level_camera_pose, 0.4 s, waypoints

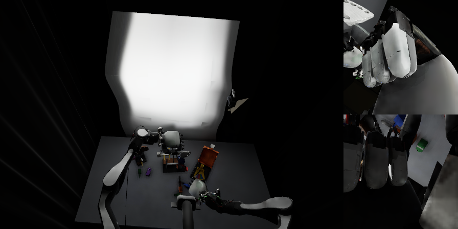R 206 1119 386, -2 100 -1, 66 0 -75, 32, tips 31 104 75, 33 46 80, 25 75 10, 40 75 -2, 55 74 -17. L 46 942 577, 26 84 -48, 96 -24 12, 36, tips 34 -104 70, 35 -42 73, 16 -73 11, 30 -72 -4, 44 -72 -18. Camera 1166, 2 73 68, 100 -3 0
R552780347498600499566500425032t500500500i500500500m500500500r500500500l500500500 L512735394526584452596476512036t500500500i500500500m500500500r500500500l500500500

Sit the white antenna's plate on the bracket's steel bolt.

R551780347498600499566500425038t500499500 L512738394527584452596476512019
